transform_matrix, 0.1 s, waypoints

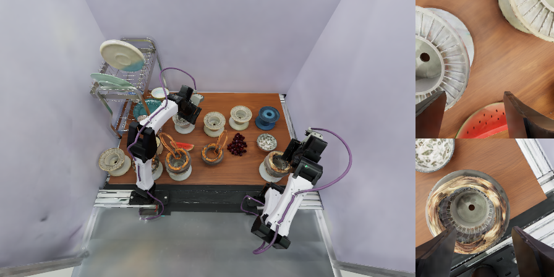R 139 -385 248, 61 -35 -71, -50 -87 0, 57. L 421 106 145, 39 -27 -88, -58 -81 -1, 56. Camera -182 5 961, 50 0 -86, 1 -100 1
right matrix: 0.619 -0.497 0.608 0.139 -0.355 -0.868 -0.348 -0.385 0.701 0.000 -0.713 0.248; gripper: 0.057
left matrix: 0.715 -0.581 0.389 0.421 -0.515 -0.814 -0.271 0.106 0.474 -0.007 -0.881 0.145; gripper: 0.056

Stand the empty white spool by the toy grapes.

right matrix: 0.622 -0.495 0.608 0.139 -0.355 -0.869 -0.345 -0.385 0.698 -0.001 -0.716 0.248
left matrix: 0.744 -0.545 0.386 0.440 -0.485 -0.838 -0.248 0.114 0.458 -0.003 -0.889 0.132; gripper: 0.057
